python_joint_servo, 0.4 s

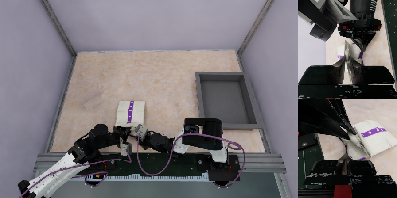R joints 79 114 30 66 15 4, 121 109 18, 42 86 -29, 90 -44 0, 0. L joints -47 8 7 -23 16 63, 139 132 85, 39 -82 -41, -66 6 -75, 12. Camera -173 7 947, 50 3 -87, 1 -100 -3
right.servo_j([1.379, 1.982, 0.521, 1.148, 0.259, 0.069])
right.gripper.move(0.000)
left.servo_j([-0.826, 0.140, 0.119, -0.409, 0.278, 1.094])
left.gripper.move(0.012)

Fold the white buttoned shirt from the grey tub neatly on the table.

right.servo_j([1.379, 1.984, 0.516, 1.129, 0.249, 0.071])
left.servo_j([-0.828, 0.130, 0.116, -0.384, 0.275, 1.088])
left.gripper.move(0.000)
